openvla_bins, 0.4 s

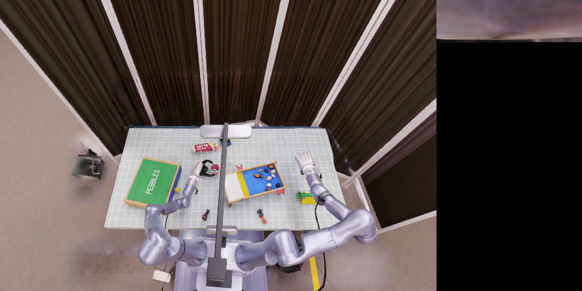R 434 117 1229, -17 53 83, -16 -85 51, 44, tips -32 91 115, -50 126 136, -43 80 79, -55 82 65, -70 76 55. L -35 146 1429, 98 -10 15, -16 -85 50, 75, tips 32 80 128, 50 140 140, 44 69 83, 55 73 67, 70 70 57. Camera 1348, -1 -51 -86

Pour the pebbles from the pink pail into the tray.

128 128 128 128 128 128 126 128 128 128 128 128 128 128 128 128 128 128 128 128 128 128 136 128 131 128 128 128 209 128 128 128 128 128 128 128 128 128 128 128 128 128 128 128
